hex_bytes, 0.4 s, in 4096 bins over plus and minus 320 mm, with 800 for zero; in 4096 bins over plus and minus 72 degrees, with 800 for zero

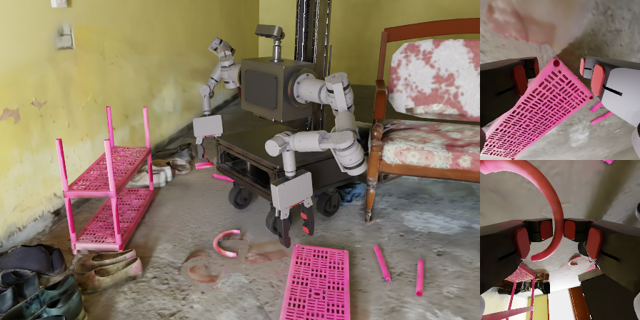R -162 878 2324, 11 90 -42, 97 -18 -14, 5. L 244 926 1579, 14 99 5, 85 -15 50, 106. Camera 1042, 0 34 94, 100 0 0

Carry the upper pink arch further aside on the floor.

D9E72375999E8C2D6AFFF800800800800800800005
